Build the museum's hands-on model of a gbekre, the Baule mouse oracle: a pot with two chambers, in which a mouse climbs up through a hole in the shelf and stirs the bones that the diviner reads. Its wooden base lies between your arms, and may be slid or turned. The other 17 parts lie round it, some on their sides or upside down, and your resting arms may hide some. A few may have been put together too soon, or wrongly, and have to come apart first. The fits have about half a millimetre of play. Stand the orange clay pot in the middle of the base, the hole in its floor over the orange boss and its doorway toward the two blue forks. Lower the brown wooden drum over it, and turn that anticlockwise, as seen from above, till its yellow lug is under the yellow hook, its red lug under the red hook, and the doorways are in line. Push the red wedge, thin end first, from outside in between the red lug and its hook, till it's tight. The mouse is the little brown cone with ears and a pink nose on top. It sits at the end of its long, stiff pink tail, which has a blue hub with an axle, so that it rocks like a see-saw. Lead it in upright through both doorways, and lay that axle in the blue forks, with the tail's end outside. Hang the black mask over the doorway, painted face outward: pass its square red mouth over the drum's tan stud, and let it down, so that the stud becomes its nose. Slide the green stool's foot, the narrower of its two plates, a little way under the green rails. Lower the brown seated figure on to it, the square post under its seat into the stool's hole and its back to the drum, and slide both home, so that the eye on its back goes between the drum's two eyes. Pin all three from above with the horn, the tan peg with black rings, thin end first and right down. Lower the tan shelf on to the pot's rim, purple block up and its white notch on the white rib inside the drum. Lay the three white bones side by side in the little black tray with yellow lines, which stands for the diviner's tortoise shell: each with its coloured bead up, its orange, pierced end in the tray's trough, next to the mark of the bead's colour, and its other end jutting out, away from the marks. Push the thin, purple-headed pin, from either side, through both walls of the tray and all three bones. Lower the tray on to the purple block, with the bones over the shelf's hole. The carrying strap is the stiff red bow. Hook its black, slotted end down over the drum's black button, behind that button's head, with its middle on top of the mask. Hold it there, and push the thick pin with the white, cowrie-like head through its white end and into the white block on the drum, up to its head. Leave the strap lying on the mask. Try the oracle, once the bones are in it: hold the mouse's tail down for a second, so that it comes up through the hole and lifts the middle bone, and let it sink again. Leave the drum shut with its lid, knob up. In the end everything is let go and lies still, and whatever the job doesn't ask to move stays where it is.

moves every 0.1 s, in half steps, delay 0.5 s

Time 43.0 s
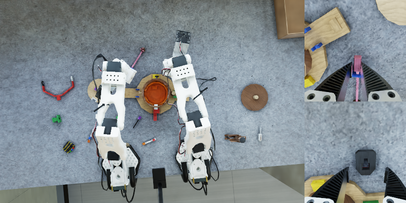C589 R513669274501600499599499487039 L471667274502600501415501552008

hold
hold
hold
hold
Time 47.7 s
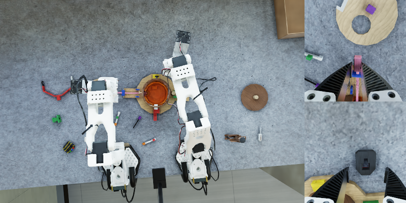C589 R513669274501600499599499487039 L466663262502600498502502600008

L528496501
L526502499500502500493
L514502500
L504498502
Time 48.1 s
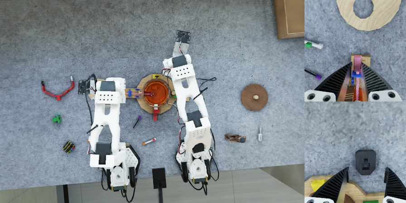C589 R513669274501600499599499487039 L472662262502600498502502600008

L502498502
hold
hold
hold
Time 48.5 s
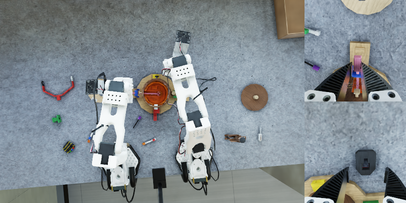C589 R513669274501600499599499487039 L476662262502600498503501600008

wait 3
R500516496498502500500 L504500504504500500493
R501530494496504500500 L505500509
R509518495498500500500 L504506502500500500493
R514500502502498500500 L500510496498500500493
R508496501502498500472 L500512496
R502498500500498500472 L500514496
R500502498498498500482 L500508500
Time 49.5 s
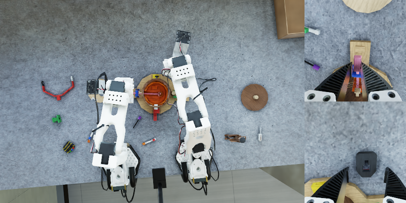C589 R513670275501600501599499486039 L477662262502600498503502600008

R500502498498498500489 L498500500
R500502498498498500489
R500502498498498500489
hold
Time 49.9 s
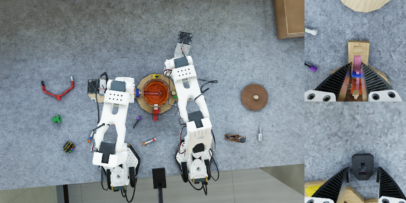C589 R514671275501600501599499486024 L477664262502600499503501600008

hold
R502486500500500500490 L500498502502500500514
R502470500 L500498502502500500509
R484462502512488503490 L502498502502500500506
R466464500521478507490 L504498500504500500500
R444464499537464510490 L492472501504502498500
R429464502549456514490 L480446498504506500500
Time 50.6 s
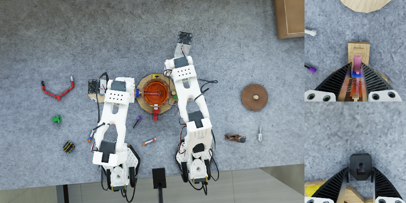C589 R514671274501600500599499486024 L477664262502600498503502600009

R424466497552454518490 L451432492510518499500
R423474491552454518490 L421432485516528502500
R417478484556452523490 L414436474523532507524
R414480478557450525490 L413442466526534515524
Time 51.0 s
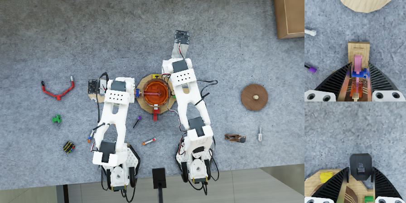C589 R508663276496598517600504500024 L477663262502600498504502600016

R419484472554454524490 L431452474520526516516
R423486469549458526490 L449460488514516516500
R430496466544462523490 L461472491511512513500
R434502464540466523490 L467484488507510511500
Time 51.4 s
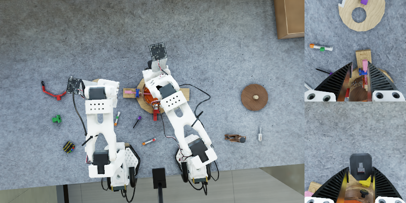C589 R494656276474585547594511532024 L466650260501600507521493598020

R438504461535468524490 L477488489505508509500
R440502459535470524490 L483488494505504507500
R439500457537472528490 L493502491498502502500
R437500454536472532490 L501514488492500497500
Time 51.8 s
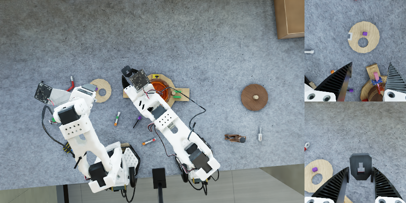C589 R474651271439547563574507567024 L452640256493597522541482589040

R447510454532476532490 L506520485487500492500
R453516452529478532490 L508524481485498492500
R472528466516486516490 L503526488491500495500
R486526482509492507490 L498524496
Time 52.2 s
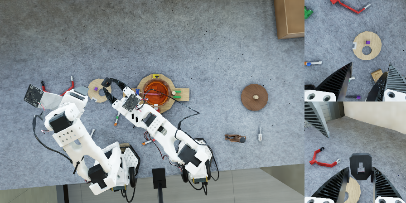C589 R462650264421519558559500581024 L449639255490596525546482587040

R496516496504498502490 L500514500
R500508500500500500490 L502504500
hold
hold
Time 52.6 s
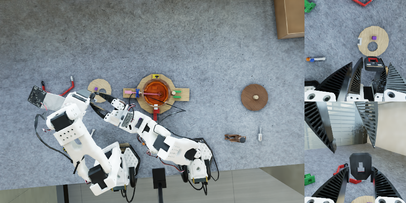C589 R451652254411488544545493589024 L450643252494599516545488588040

hold
hold
L504510502
L508520503
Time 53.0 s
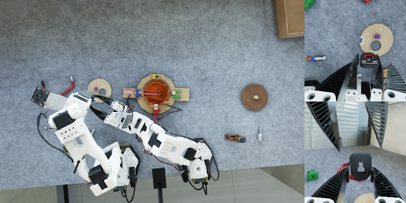C589 R451654254411486543544492589024 L450645252495599516545488588040

L506524501
L505520505500498498500
L507510507498498498500
L509504507495500495500
L505502505496502498472
L502502502498502500472
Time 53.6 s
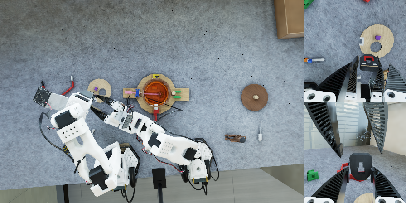C589 R451654254411486543544492589024 L450647252494598517545488588040

L500500500500500500482
L500500500500500500489
L502502500498500500489
L502502500498502500489
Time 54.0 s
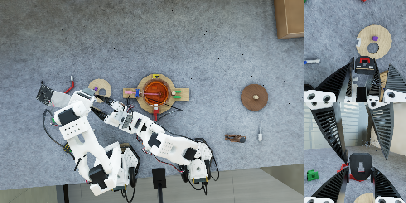C589 R451654254411486543544492589024 L451649254495598517544487589035

R500500500500500500514
R500500500500500500511
R500500500500500500508
hold
hold
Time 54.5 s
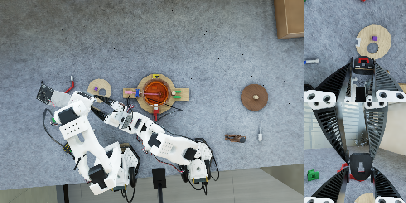C589 R451654254411486543544492589024 L451649254495598517544487589024

hold
R501504494500498498500
R501508490
R511502489
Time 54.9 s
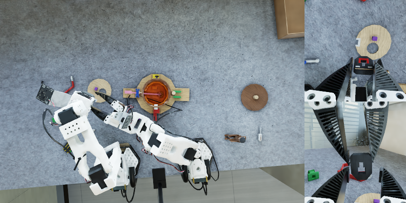C589 R451654254411486543544492589033 L451649254495598517544487589024

R520498488
R529484495499504494500
R532464506499508494500
R545458513497512492500
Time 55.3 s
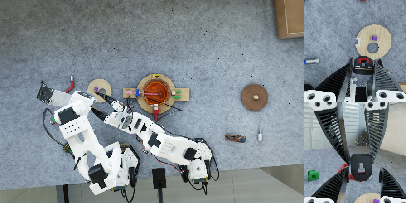C589 R451654254411486543544492589033 L451649254495598517544487589024

R556460519493516487500
R558464519489518487500
R560470521487520488500
R562478523487522488500
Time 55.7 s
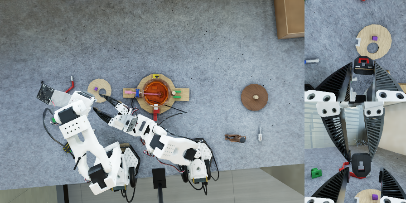C589 R456651252411487543544492589033 L451649254495598517544487589024

R560480523489522489500
R560484521487524488500 L517486510500490496490
R562486519487524488500 L534472520501482492490
R565488516485526488500 L557484525497474490490
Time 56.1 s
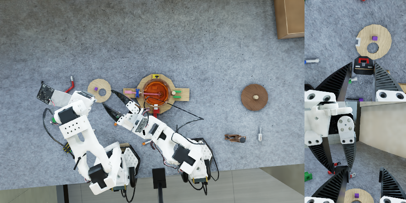C589 R466644255415496553553492584033 L451649254495598517544487589024

R567490516483526488500 L576502525494466485490
R569486512485530490500 L585516514486466486490
R571482510485530490500 L586522508481466492490
R580486505479536489500 L576536503483470494490
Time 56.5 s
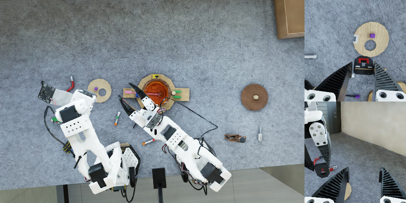C589 R479639261427510567567493574033 L455646256497599516538486591024

R587492500475540489500 L564548500488474499490
R587500494471542491500 L545540497494486499490
R586506488467544490500 L530526498
R547508491481524494500 L512508501
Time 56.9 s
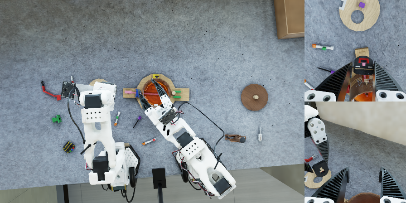C589 R492639263441526577578494562033 L469648260502600509515490598024

R508508497494504497500 L500500500500500500490
R498506498
R500502500
hold
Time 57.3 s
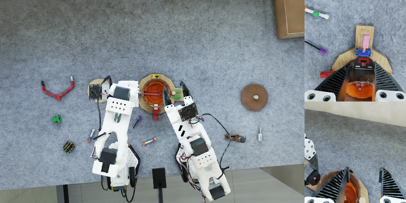C589 R509639262468547582592496538033 L481655260503600503500497600024

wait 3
L500502496498500500490
L503504492494500501490
L507502495
L512498499500500500490
L514498500
L516500500
L512500499
L506498501
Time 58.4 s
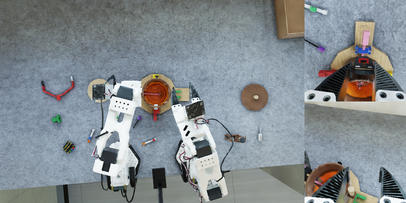C589 R513639262474552581595497532033 L482656260502600502500498600024

hold
hold
hold
hold
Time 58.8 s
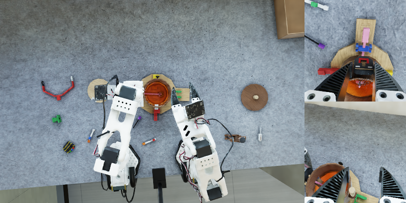C589 R513639262474552581595497532033 L484656260502600502499498600024

L502498496
L501498494
L502496496
L506494501502500498490
L506500503
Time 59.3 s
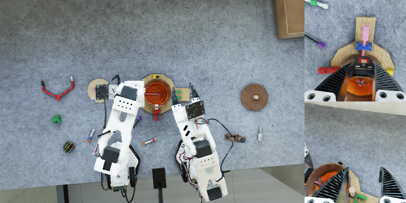C589 R513639262474552581595497532033 L484656260502600501500499600024

L507504507
L506504503
L498502498
hold
L498504498
hold
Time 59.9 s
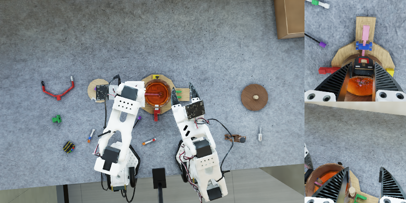C589 R513639262474552581595497532033 L484655259502600501500499600024

hold
L500502498
L502502496502496500490
L500510496500496500490
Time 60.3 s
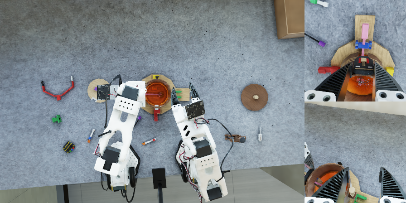C589 R513639262474552581595497532033 L485656259502600501500499600024

L500516496496500502490
L500518496
L502514498
L500508500500500500490
L498500500
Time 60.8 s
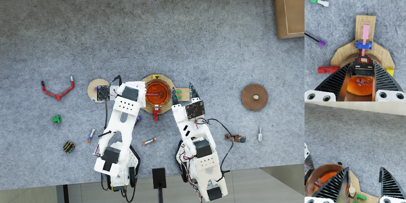C589 R513639262474552581595497532033 L485656259503600502499498600024

hold
hold
hold
hold
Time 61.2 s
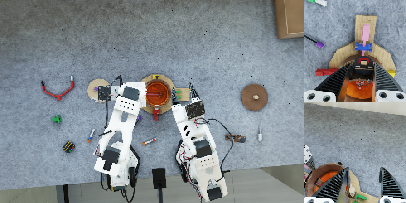C589 R513639262474552581595497532033 L485658259503600502499498600024

L498502500500500500514
L500502500500500500510
L500500500500500500507
hold
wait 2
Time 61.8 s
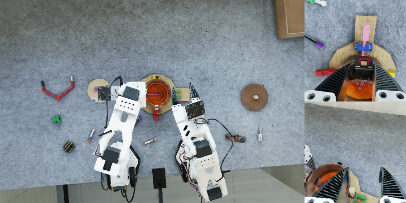C589 R513639262474552581595497532033 L485658259502600502499498600026

L502498500502500498500
L504496498
L492474503504498498500
L483452506
L442464517500494500500
L402488527498488502500
L381502516496484502500
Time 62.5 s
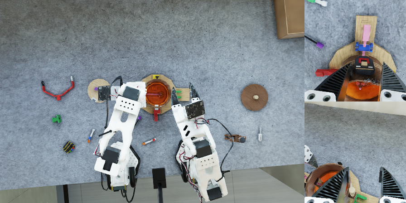C589 R513639262474552581595497532033 L485658259502600502499498600033

L378506506496486502500
L376508493500486502500
L377512486504486502500
L381514468502486502500
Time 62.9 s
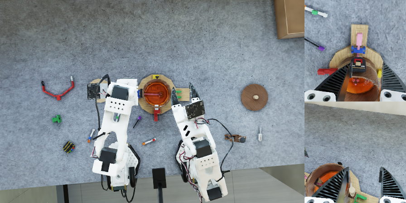C589 R513639262474552581595497532033 L474652263502600504495496600033

L387516454500486502500
L392518439500486500500
L399522430500486500500
L414526423500488500500
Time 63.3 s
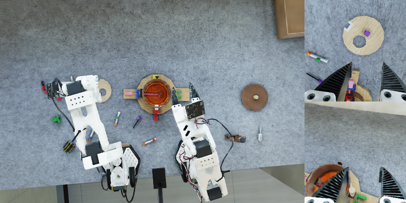C589 R513639262474552581595497532033 L449653261501600503487498599033

L427530419500488500500
L456534443498492498500
L486540466497496494500
L497524488498500496500
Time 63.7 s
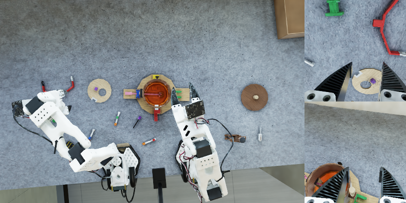C589 R513639262474552581595497532033 L427657250501600502478498598033

L498502498500498500500
L500496502
hold
hold
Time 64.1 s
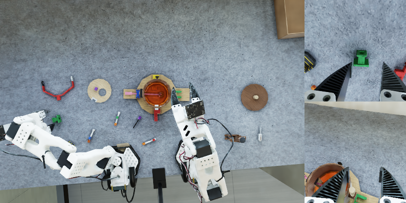C589 R513639262474552581595497532033 L417664239501600503473498596033

hold
L500516498
L500530496498500498500
L502530496
L500528498500500500500
L501514508
L504502517498502498500
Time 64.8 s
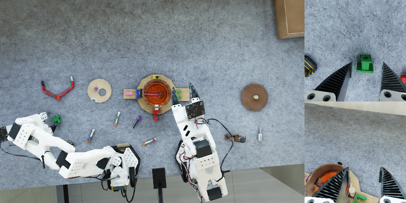C589 R513639262474552581595497532033 L416665238501600503473498596033

L501498510498502498473
L500498504500500500473
L500502498500500500484
L500500500500500500493
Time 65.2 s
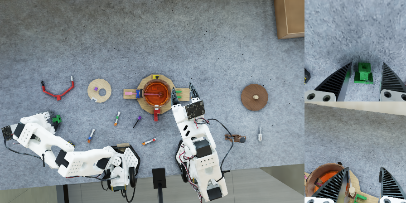C589 R513639262474552581595497532033 L416670238501600503473498596033

L502500500500500498493
L500500500500500500493
R464492500507484507500 L518472518500510500490
R427484502513466514500 L534446536500520500490
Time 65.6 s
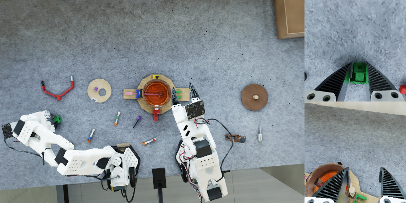C589 R513639262474552581595497532033 L416669240501600503473498596014

R399504488514454522500 L570448553496538496490
R388530475511448523500 L598466556491548489490
R400538464508452521500 L617478546487554486490
R414534460506458521500 L619482532487556490490
R430530460504466519500 L617488516487556492490
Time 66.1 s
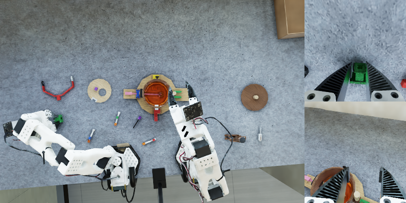C589 R509637262466547582592498539033 L419667241504600501478500597014

R444534461502470514500 L615494501485556494490
R456534467501476512500 L579506499490540497490
R461536469499480510500 L546516501500524500490
R467532474499482510500 L518512500500510500490
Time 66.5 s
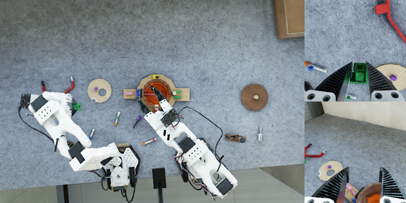C589 R485641256430527566570508571033 L442659253509599492518507598014

R470530478499486508500 L504502500
R476530483499488508500
R478534483499490508500
R479540491500492504500
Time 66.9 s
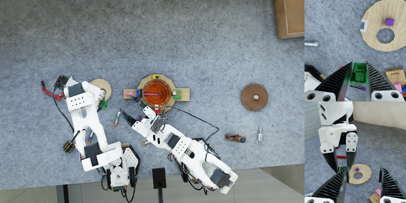C589 R474647250416516552554513583033 L459660253508598482546513588014

R478540499
R471530509498498498500
R464520512496498496500
R479508510
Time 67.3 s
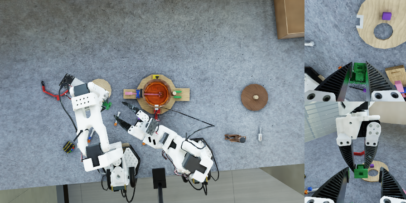C589 R469653246411511544546516588033 L460661253507598482547513587014

R498502504500500498500
hold
hold
hold
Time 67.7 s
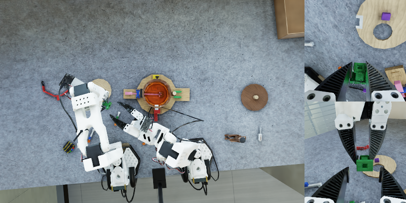C589 R464660247411513543545516588033 L460661253507598482547512587014

hold
R490498503502498498500
R479494506504498498500
R479492506
R485494504504498500500
R499500512502504498500
R508502521502508500500
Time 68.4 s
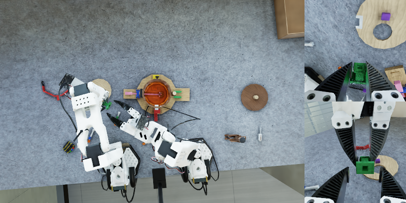C589 R463661248411516543545515588033 L460661253507598482547512587014

R507502513500506500476
R502500504500502500476
R500500500500500500484
R500500500500500500488
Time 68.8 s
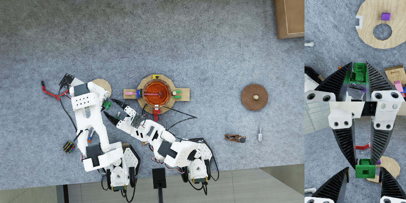C589 R461660249411516543545514588033 L460661253507598482547512587014

R498500500500500500488
R498498500500500500488
hold
hold
